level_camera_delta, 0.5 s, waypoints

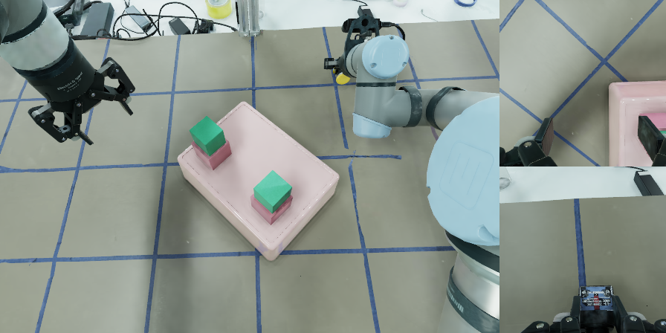R 234 644 605, 0 75 66, 100 1 -1, 33. L -268 420 273, 0 100 0, 71 0 71, 80. Camera 692, -4 91 41, 100 5 0

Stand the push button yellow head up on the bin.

R416387376438531511467 L500500500500500500501
